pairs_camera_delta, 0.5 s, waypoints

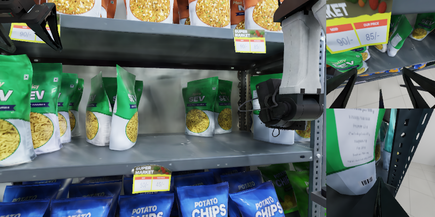R 452 43 527, 82 13 56, 57 1 -82, 0. L -266 -130 307, 2 52 85, 100 0 -2, 97. Camera 156, 0 -100 -3

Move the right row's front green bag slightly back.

R: position x=+34 y=+2 z=+27 rotation rx=-0.2 ry=+2.7 rz=+0.0 | L: position x=+0 y=+0 z=+0 grip=+1
